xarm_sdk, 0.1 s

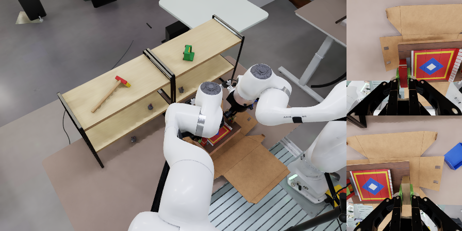R 368 -199 156, 20 1 -98, 4 -100 0, 19. L 358 -17 157, 0 0 -100, 4 -100 0, 20. Camera 9 392 1150, 44 -32 -84, -60 -80 0
right.set_servo_cartesian([368.1, -198.9, 156.1, 180.0, -11.5, 2.2])
right.set_gripper_position(188)
left.set_servo_cartesian([358.1, -17.2, 156.7, -179.9, -0.2, 2.0])
left.set_gripper_position(190)

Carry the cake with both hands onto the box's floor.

right.set_servo_cartesian([368.7, -223.4, 142.8, 180.2, -11.9, 1.8])
right.set_gripper_position(4)
left.set_servo_cartesian([361.3, -43.2, 144.5, -180.0, -0.2, 1.9])
left.set_gripper_position(0)
